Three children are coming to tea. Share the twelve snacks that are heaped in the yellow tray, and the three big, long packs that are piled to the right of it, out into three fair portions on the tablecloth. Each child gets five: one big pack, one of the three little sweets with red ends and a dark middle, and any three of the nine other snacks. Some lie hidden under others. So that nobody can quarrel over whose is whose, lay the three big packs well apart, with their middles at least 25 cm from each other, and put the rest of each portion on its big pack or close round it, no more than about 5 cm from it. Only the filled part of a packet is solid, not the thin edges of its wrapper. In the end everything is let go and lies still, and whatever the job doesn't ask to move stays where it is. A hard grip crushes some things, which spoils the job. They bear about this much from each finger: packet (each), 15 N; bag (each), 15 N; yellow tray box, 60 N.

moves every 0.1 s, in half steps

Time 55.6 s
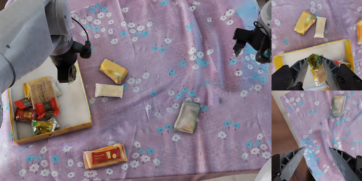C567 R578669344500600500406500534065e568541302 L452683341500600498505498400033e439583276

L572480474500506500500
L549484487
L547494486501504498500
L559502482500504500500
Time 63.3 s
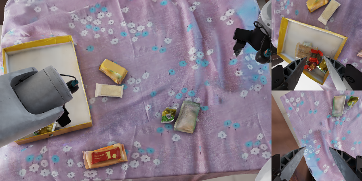C567 R578669344500600500406500534065e568541302 L440681318479593529555536424050e410576253

L483496501
L487498500500496500500e511474506
L487498500e516466510
L480496504
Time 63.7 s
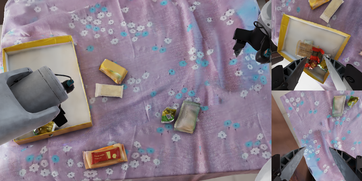C567 R578669344500600500406500534065e568541302 L438681318479593529556536425050e411573253

L482498502
L483498501502498501500
L489496501e515476507
L496498501e516476510
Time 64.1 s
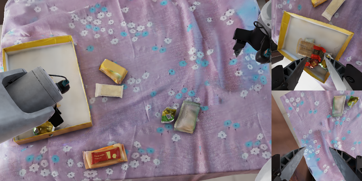C567 R578669344500600500406500534065e568541302 L435681318479593529557536426050e412570253

L497494503
hold
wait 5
L500502500496514505510
L500504500493530508510
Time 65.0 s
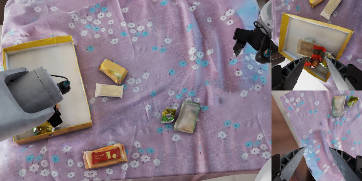C567 R578669344500600500406500534065e568541302 L435681318479593529550536421056e415567255

L497504501492536510506
L493504502492536510500e534466518
L495504503494536511500e534470518
L492504504494536513500
